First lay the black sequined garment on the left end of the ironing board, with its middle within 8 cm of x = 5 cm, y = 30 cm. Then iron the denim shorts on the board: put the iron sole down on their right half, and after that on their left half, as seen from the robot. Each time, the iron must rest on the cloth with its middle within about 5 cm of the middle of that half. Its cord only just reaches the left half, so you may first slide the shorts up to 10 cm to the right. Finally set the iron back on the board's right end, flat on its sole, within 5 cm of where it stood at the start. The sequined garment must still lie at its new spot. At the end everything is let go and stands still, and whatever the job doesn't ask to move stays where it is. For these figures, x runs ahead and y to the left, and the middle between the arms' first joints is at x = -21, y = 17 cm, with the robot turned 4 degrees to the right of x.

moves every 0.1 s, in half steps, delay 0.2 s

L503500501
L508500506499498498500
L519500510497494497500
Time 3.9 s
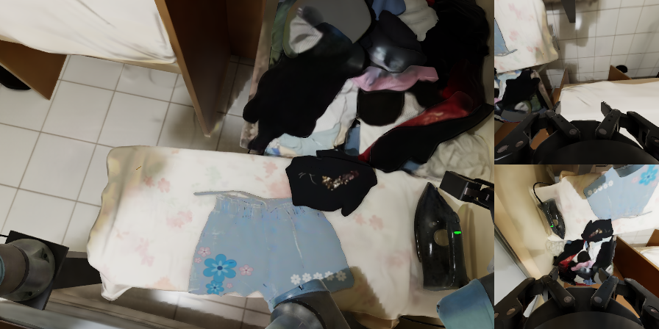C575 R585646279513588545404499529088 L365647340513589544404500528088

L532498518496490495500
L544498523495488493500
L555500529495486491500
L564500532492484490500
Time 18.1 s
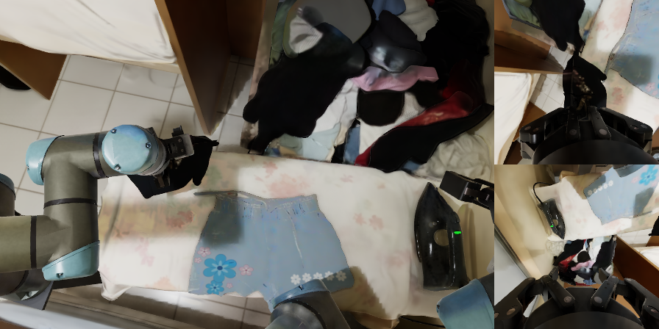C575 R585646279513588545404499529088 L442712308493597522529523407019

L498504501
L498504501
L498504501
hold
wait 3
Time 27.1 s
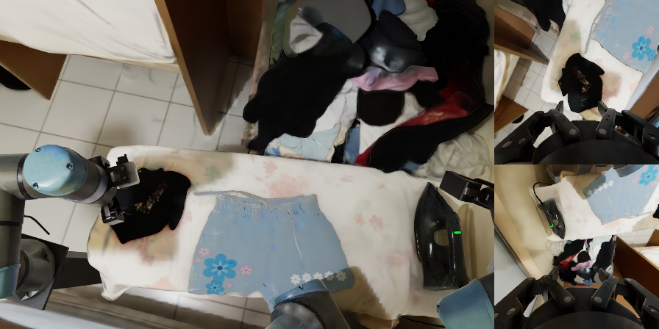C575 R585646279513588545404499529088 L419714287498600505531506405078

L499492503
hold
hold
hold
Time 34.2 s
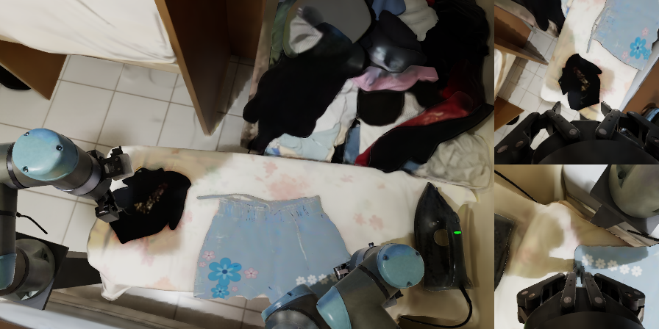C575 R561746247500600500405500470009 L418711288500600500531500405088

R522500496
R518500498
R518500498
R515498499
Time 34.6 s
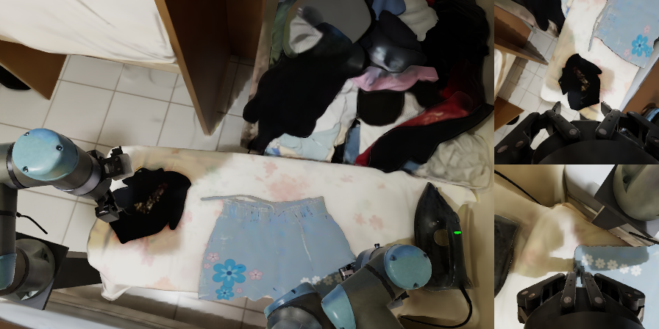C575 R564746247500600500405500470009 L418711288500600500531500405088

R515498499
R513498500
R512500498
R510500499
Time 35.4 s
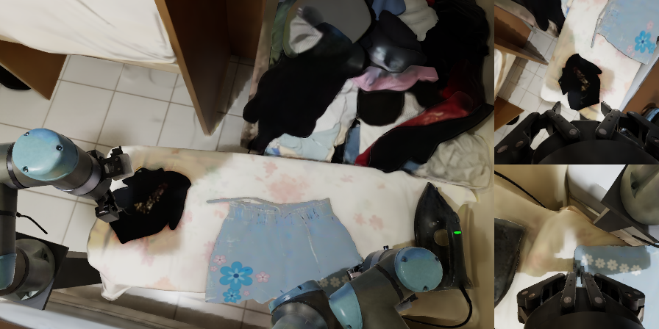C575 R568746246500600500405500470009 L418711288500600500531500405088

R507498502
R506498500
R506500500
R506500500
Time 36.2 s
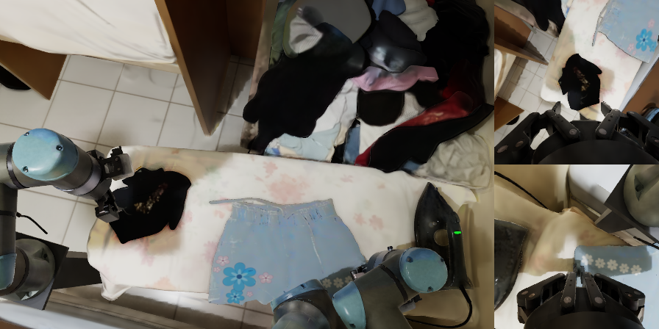C575 R570746245500600500405500470009 L418711288500600500531500405088

R506500500
R504500501
hold
hold
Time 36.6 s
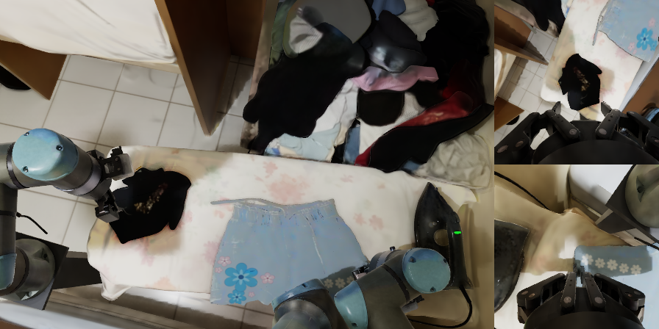C575 R571745245500600500405500470009 L418711288500600500531500405088

hold
hold
R501500502500500500526
R500500500500500500526
R500500500500500500526
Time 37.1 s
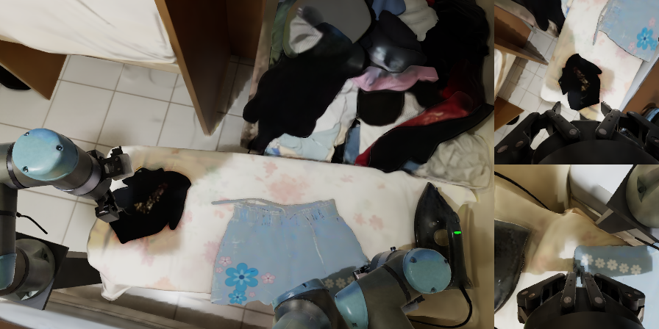C575 R571745245500600500405500470009 L418711288500600500531500405088

R502500499500500500514
hold
hold
hold
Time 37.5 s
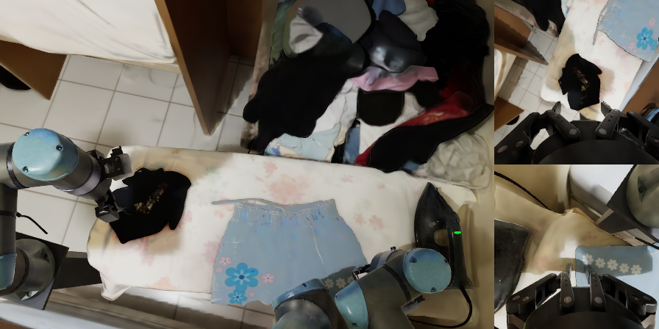C575 R571745245500600500405500470035 L418711288500600500531500405088

hold
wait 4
R501488502500500500515
R503476501500500500515
R503466503500500500514
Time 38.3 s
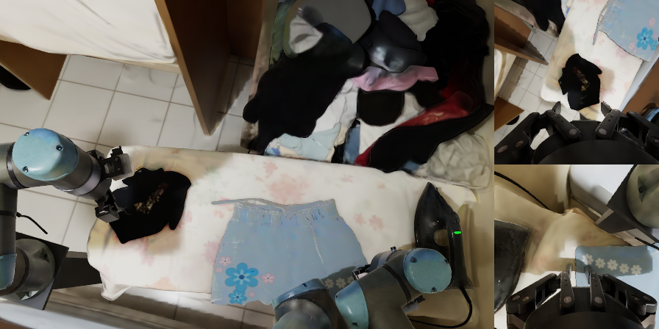C575 R572745245500600500405500470036 L418711288500600500531500405088

R503466501
R501476502
R501478502500500500523
R503476501498500501523
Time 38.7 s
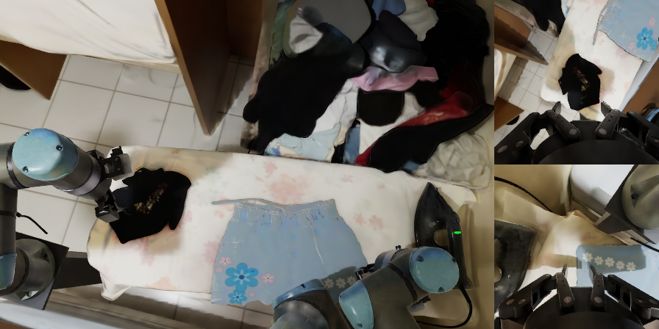C575 R572740246500600500405500469050 L418711288500600500531500405088

R503466503500500500522
R503466501500500500509
R503468501
R503468501
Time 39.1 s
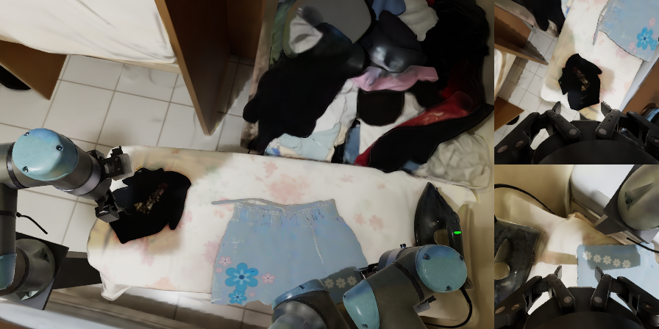C575 R573735246500600500405500469073 L418711288500600500531500405088

R503470501
R503470503500500500515
R503470503498500501515
R503468503498500501514
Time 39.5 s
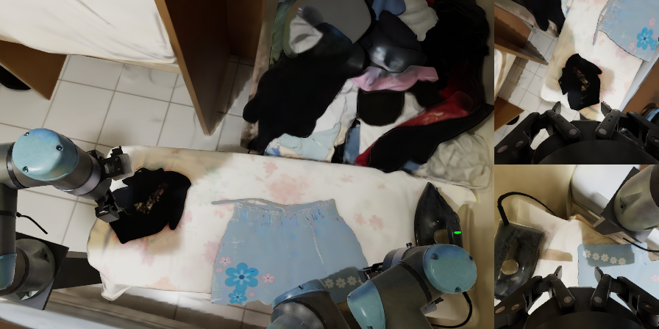C575 R573729246500600500405500469074 L418711288500600500531500405088

R503466501
R500476500
R500488500
hold
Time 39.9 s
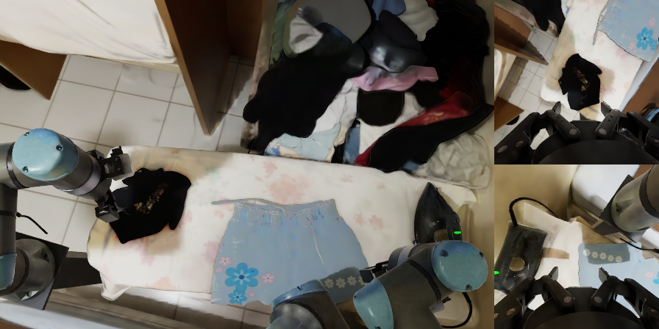C575 R574724247500600500405500469088 L418711288500600500531500405088

hold
hold
R512496504500502500500
R543484514500508500500
R589470530500518500500
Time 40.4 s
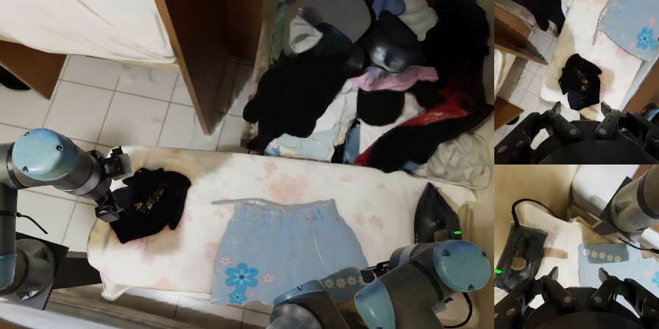C575 R574723247500600500405500470088 L418711288500600500531500405088

R631464541500526500500
R663470546500530500500
R676484542500532500500
R670498535500530500500
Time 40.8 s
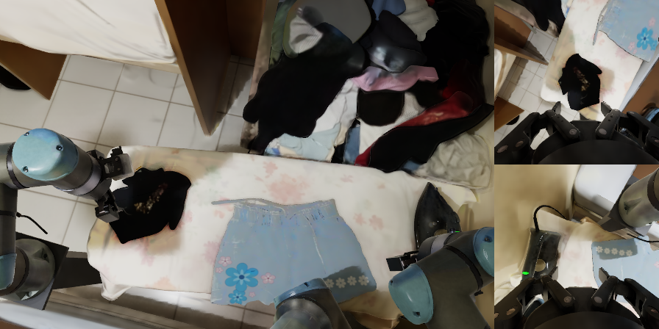C575 R591718252500600500402500480088 L418711288500600500531500405088

R643508526500526500500
R595510515500516500500
R542506506500508500500
R511502500
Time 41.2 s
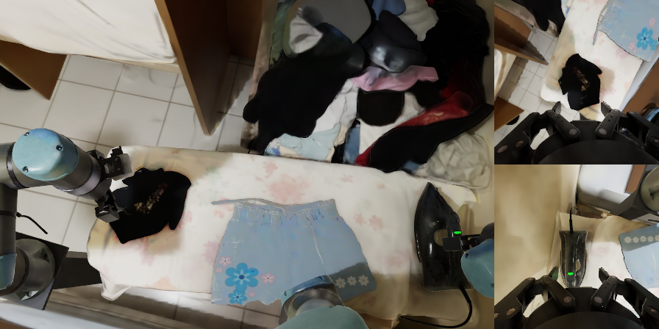C575 R619717259500600500400500498088 L418711288500600500531500405088

hold
hold
hold
R501512502500498500487
R501524502500498500487
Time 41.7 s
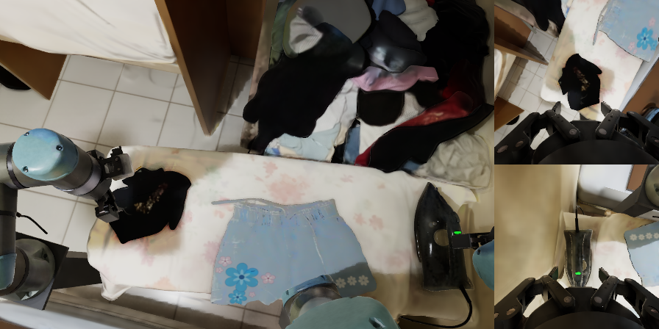C575 R623718259500600500400500500088 L418711288500600500531500405088

R499534504501498502488
R499528503
R499526504500498500487
R499526503500498500487
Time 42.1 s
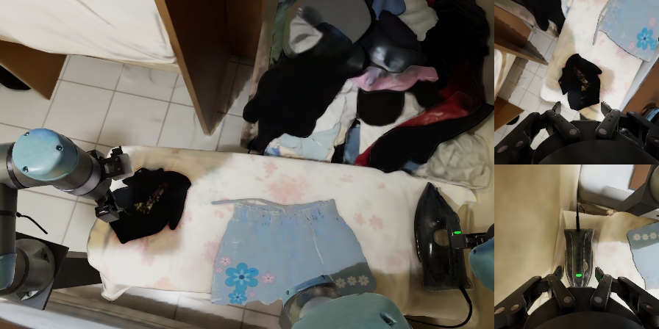C575 R623721259500600500400500499075 L418711288500600500531500405088

R499528503500498500488
R496524501
R498522501
R498518501
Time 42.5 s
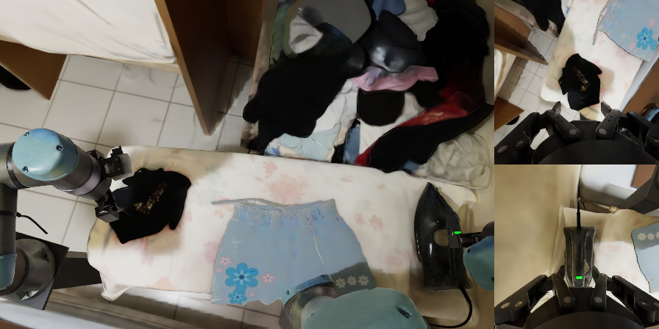C575 R623726260500600500400500498062 L418711288500600500531500405088

R499516503
R498516501
R498516501
R498516501
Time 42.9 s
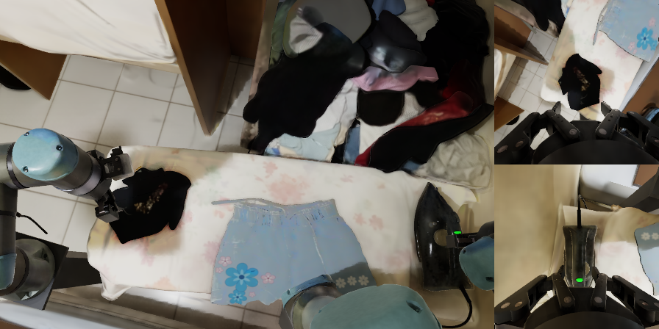C575 R623729260500600500400500498062 L418711288500600500531500405088

R498512501
R498512501
R496510499
R498508501
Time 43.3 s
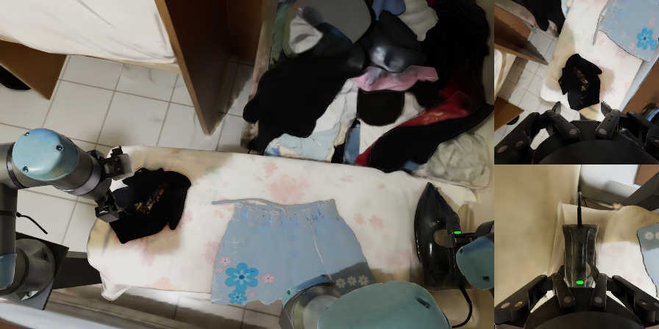C575 R623731260500600500400500498062 L418711288500600500531500405088

R498508501
R498508501
R498508501
R496508499
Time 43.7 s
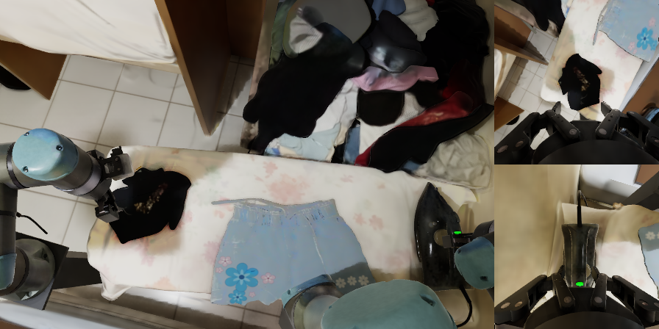C575 R623732260500600500400500498062 L418711288500600500531500405088

R498508501
R498506501
R498506501
R498506501
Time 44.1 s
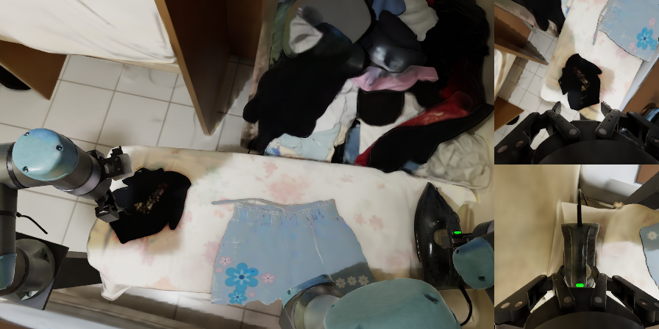C575 R623733260500600500400500498062 L418711288500600500531500405088

R498508501
R498508501
R496508499
R496508499
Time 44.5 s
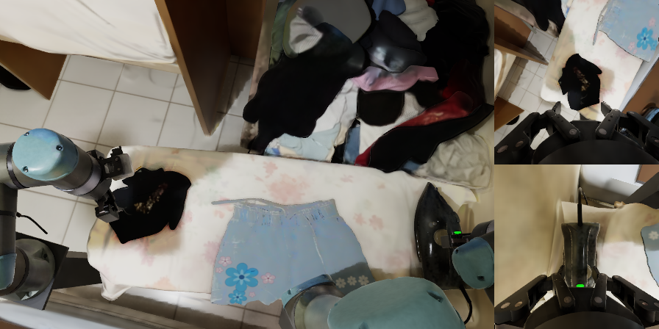C575 R623734260500600500400500498062 L418711288500600500531500405088

R498506501
R498504501500498500460
R498502501500498500460
R498500501500498500460
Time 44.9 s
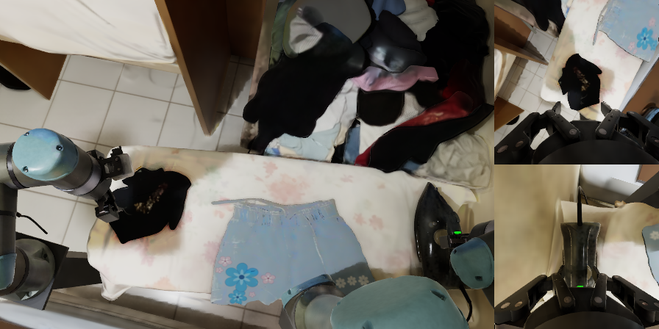C575 R623735260500600500400500498061 L418711288500600500531500405088

R498500501500500500460
R498500501500500500466
R498500501500500500466
R500500500500500500466
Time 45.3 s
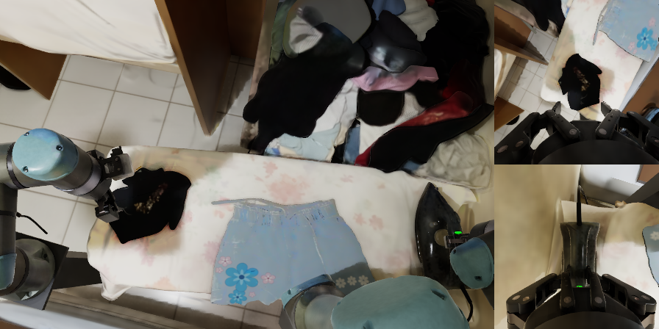C575 R623736260500600500400500497034 L418711288500600500531500405088

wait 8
R500488500
R500476500
R500470500
R502468499
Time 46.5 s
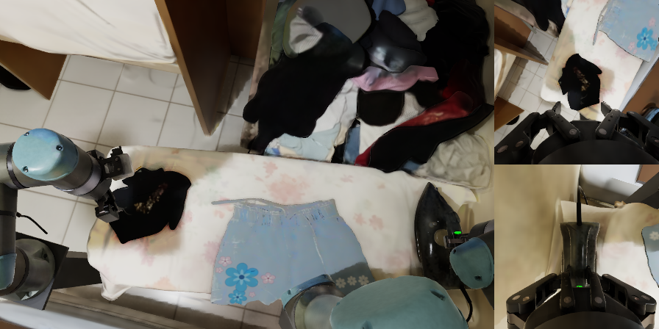C575 R623735260500600500400500497034 L418711288500600500531500405088

R499468496
R501464496
R499466496
R501472497
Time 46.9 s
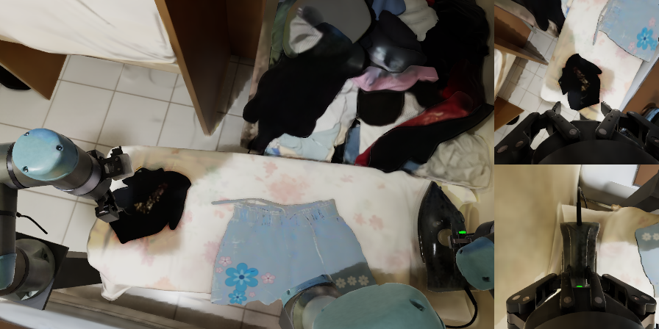C575 R622729260500600500400500498034 L418711288500600500531500405088

R498474494
R497472492
R497466491
R497468492
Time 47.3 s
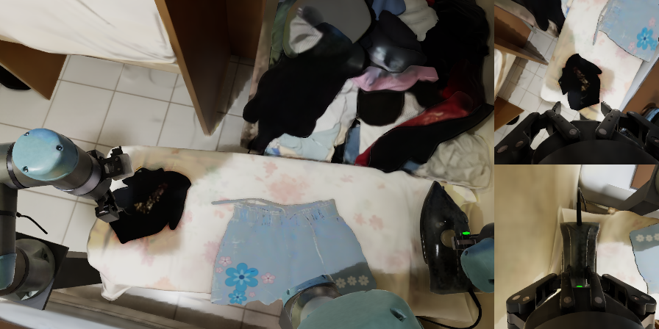C575 R622725259500600500400500498034 L418711288500600500531500405088

R501480496
R502490499
hold
hold
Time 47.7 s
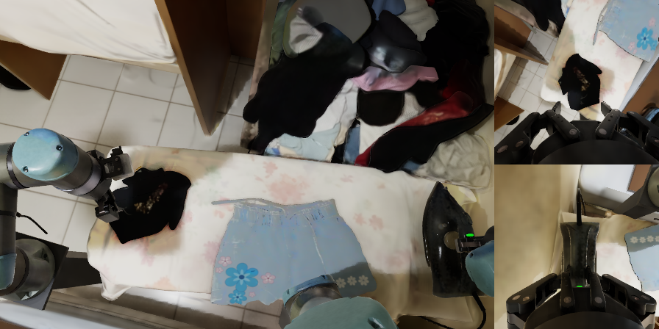C575 R621720258500600500400500498034 L418711288500600500531500405088

hold
R484494503500496500490
R433486513499488498490
R363476521497476499490
R300474516497464497490
R268480497496458495490
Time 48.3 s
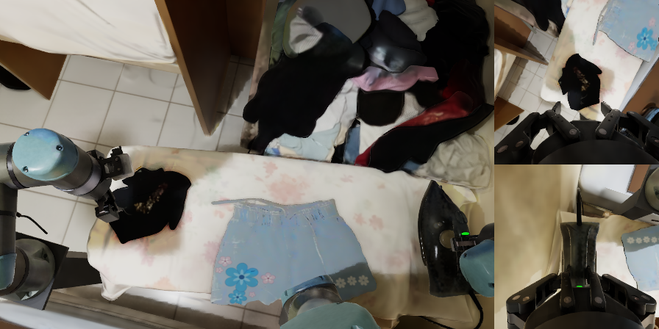C575 R614719259500600500400500493034 L418711288500600500531500405088

R259498473498454494490
R276514450498454494490
R312526437500458494490
R360528439500466494490
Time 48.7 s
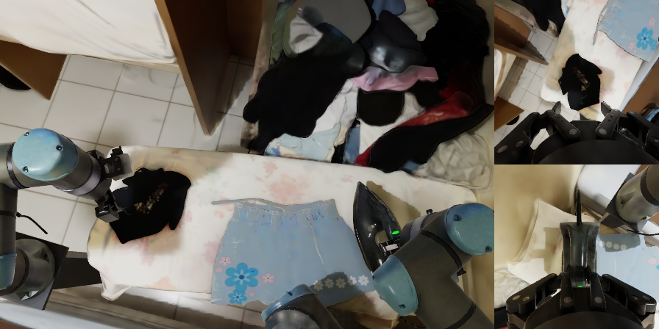C575 R574716258503600499405503468034 L418711288500600500531500405088

R415524458501478497490
R463512479500490500490
R492504494
hold
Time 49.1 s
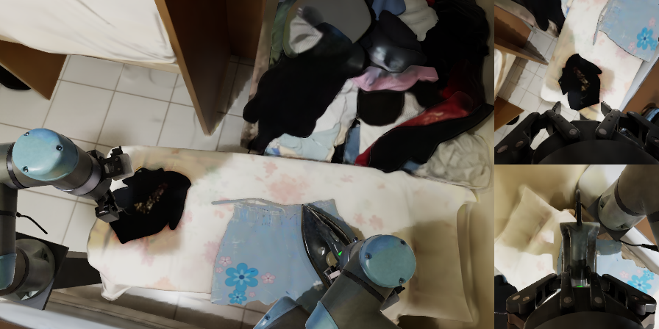C575 R550721248506600500414505450034 L418711288500600500531500405088

hold
hold
R502506499
R502510499
R501514497
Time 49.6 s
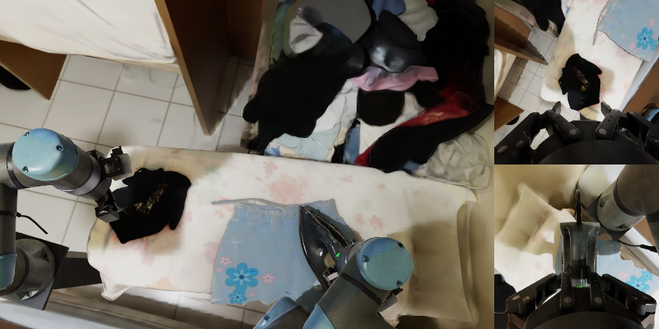C575 R550721248506600500414505450034 L418711288500600500531500405088

R499514498
R499512498
R500510500
R499508498
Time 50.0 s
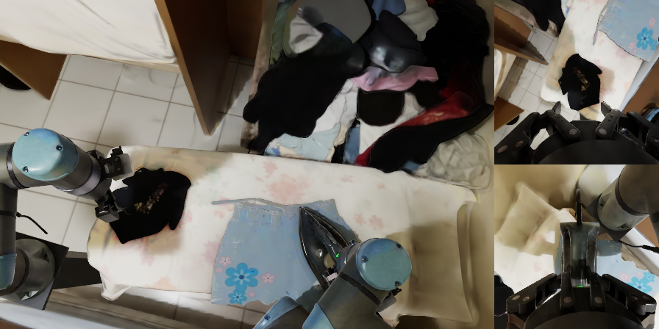C575 R550723248506600500414505450034 L418711288500600500531500405088

R499508498
R499508498
R502508499
R502508499
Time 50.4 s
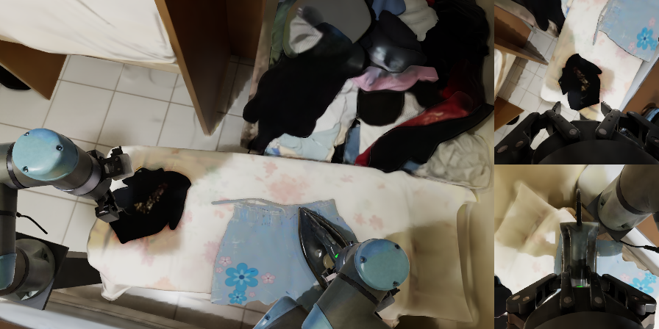C575 R550724248506600500414505450034 L418711288500600500531500405088

R502508499
R500506500
R500506500
R500504500
